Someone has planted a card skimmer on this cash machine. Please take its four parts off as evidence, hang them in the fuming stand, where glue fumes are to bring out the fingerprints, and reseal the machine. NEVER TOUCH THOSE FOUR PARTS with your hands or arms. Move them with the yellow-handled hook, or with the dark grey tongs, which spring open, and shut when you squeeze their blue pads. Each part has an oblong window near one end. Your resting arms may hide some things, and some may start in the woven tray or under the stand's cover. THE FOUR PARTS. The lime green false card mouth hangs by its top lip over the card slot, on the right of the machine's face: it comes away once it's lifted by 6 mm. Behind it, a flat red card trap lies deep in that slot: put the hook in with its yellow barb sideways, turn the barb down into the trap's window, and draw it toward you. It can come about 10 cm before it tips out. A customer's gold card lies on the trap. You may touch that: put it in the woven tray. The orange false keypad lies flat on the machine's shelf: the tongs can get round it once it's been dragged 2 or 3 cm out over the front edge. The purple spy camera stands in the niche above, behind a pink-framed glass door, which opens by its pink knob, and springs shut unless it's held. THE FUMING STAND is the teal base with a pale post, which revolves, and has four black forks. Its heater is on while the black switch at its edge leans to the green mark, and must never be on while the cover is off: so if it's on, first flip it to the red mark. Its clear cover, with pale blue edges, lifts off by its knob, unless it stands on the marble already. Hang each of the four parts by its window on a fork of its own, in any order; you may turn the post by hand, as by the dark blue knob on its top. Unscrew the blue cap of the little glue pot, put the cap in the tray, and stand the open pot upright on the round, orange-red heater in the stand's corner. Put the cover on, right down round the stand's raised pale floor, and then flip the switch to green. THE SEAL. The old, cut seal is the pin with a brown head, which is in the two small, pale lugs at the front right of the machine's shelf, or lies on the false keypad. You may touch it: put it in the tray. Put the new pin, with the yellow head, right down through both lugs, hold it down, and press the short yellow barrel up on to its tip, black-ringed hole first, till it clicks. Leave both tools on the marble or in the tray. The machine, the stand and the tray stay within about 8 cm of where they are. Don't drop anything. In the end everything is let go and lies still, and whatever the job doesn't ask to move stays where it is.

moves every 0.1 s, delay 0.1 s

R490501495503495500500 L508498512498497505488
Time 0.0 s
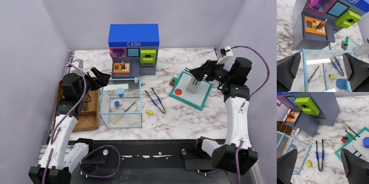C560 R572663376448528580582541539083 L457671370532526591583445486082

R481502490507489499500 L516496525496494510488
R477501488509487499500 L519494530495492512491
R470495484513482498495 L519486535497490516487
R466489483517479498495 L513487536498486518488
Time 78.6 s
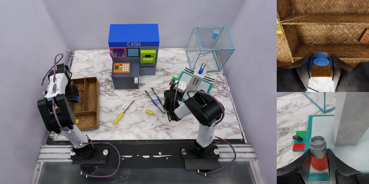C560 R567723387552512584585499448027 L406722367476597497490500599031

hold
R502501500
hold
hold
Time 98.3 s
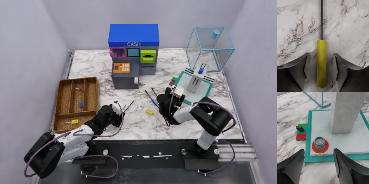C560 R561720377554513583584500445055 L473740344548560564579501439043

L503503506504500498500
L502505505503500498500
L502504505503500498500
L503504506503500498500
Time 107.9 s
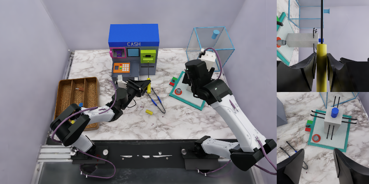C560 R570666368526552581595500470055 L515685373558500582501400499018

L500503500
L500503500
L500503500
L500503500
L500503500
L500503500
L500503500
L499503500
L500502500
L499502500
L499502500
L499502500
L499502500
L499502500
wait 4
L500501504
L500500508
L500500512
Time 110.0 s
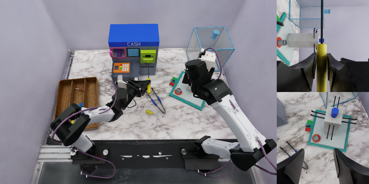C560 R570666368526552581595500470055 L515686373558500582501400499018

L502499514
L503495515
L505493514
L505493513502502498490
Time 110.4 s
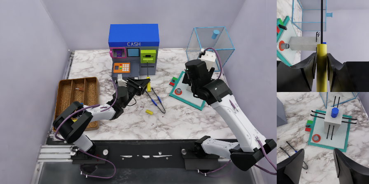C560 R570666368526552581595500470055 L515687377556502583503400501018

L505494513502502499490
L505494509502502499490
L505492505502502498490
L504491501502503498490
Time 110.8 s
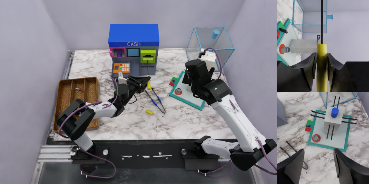C560 R570666368526552581595500470055 L515688380555502583503400501018

L504491500502503498490
L504491500502503498490
L503491501502502498490
L503492501502502498490
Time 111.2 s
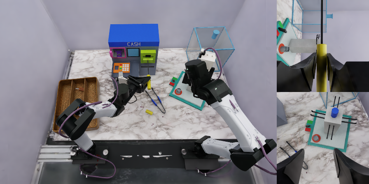C560 R570666368526552581595500470055 L516688380556502583503400501018

L502494501
L501497503
L500498506
L500498509
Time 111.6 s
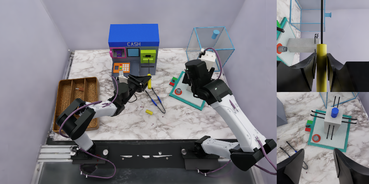C560 R570666368526552581595500470055 L516687381558501582502400500018

L500497510
L500497507
L500497506
L500497506
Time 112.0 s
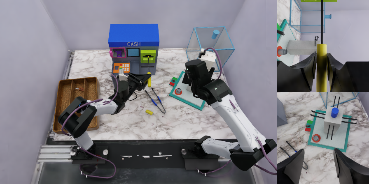C560 R570666368526552581595500470055 L516687384558501582502400500018

L500497505
L500498506
L500499507
L500499506
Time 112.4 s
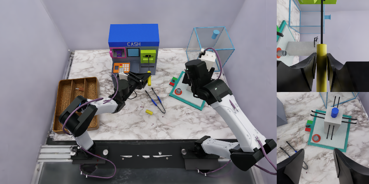C560 R570666368526552581595500470055 L516686385558500582501400499018

L500499504
hold
hold
hold
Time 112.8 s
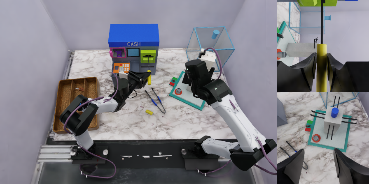C560 R570666368526552581595500470055 L516686387558500582501400499018

L500495500
L500492500502499500490
L500489500
L499487500502500500490
L498486500503500500490
L498484499
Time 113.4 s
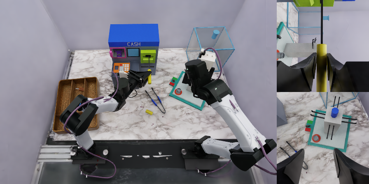C560 R570666368526552581595500470055 L517685387558499582501400498018

L498487499
L498488498
L497489497
L497490497
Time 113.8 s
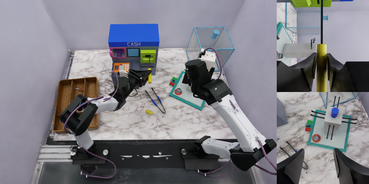C560 R570666368526552581595500470055 L517684388558498581500400498018

L497490497
L497489497
L497490497
L498492498
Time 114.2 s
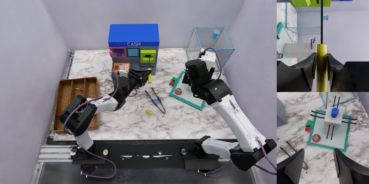C560 R570666368526552581595500470055 L517683387558499581501400498018

L498495499
L499497500
L499497500
L499497500
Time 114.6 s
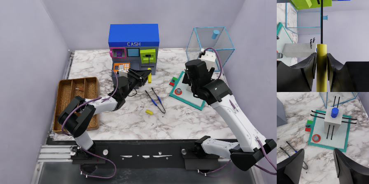C560 R570666368526552581595500470055 L516682387558499581502400497018

L500497500
L500497500
L500497500
L500497500
L500497500
L500497500
L500497500
L500497500
L500497500
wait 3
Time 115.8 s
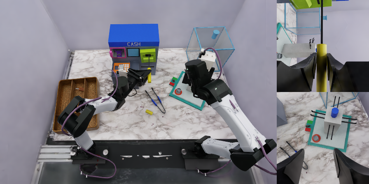C560 R570666368526552581595500470055 L516681387558498581501400496018

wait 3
L499500498
L499499495
L499499496
L499501496
L499506498
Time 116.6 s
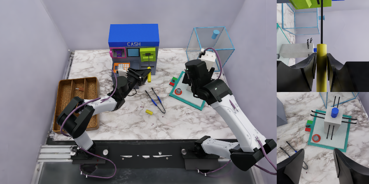C560 R570666368526552581595500470055 L516679386558496581500400495018

L499509499
L499510499
L499510499
L499510495499499501490
L499510491
L499509487
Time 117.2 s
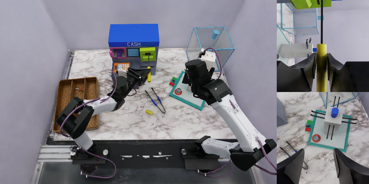C560 R570666368526552581595500470055 L516679386558495581500400494018

L500505484
L501501482
L501500483
L501501483
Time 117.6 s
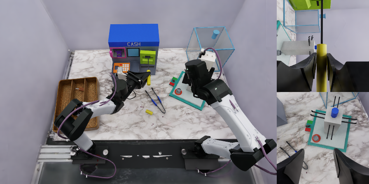C560 R570666368526552581595500470055 L515680382558496581500400495018

L501503484
L501504488
L501504489
L501505490
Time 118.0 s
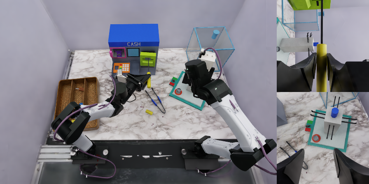C560 R570666368526552581595500470055 L515679378558495581499400495018

L501506489
L501506489
L501504489
L501504488501500501490
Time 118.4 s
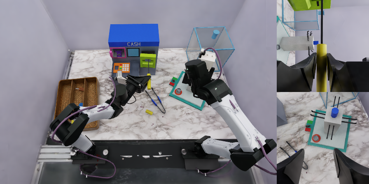C560 R570666368526552581595500470055 L515680375558495582500400495018

L501505491
L501505494
L501505497
L501506497
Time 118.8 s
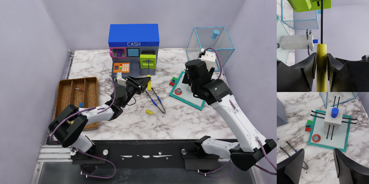C560 R570666368526552581595500470055 L515679374558494581499400494018

L501506497
L501506497
L502506497
L501504498
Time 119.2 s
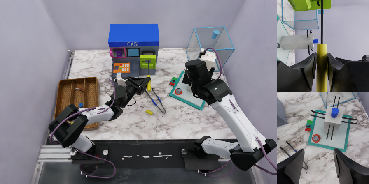C560 R570666368526552581595500470055 L515680373558495582500400494018

L501502499
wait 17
L505503496500501500490
L509504491500503500490
L515507484500506500490
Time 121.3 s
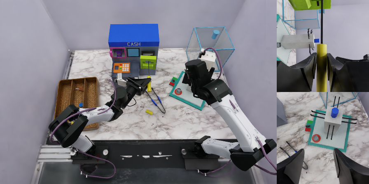C560 R570666368526552581595500470055 L516680372558495581500400493018

L518511481500508501490
L522515478499509501490
L524517476499510502490
L528520471499512502490
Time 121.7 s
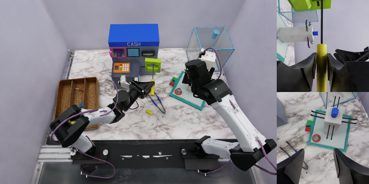C560 R570666368526552581595500470055 L521681366563494577499400493018

L530520468499513501490
L532520466500514501490
L533519465500515501490
L532517466500514501490
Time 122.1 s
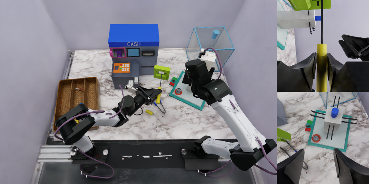C560 R570666368526552581595500470055 L530686356572495569499400494018

L531515468500514500490
L529513471500513500490
L529511474501512499490
L532507475501512499490
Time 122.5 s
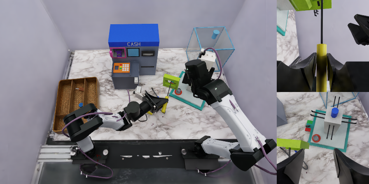C560 R570666368526552581595500470055 L538692346580498560501400495018

L534503477501512498490
L534499479502511497490
L528497484502509497490
L524498489501507497490
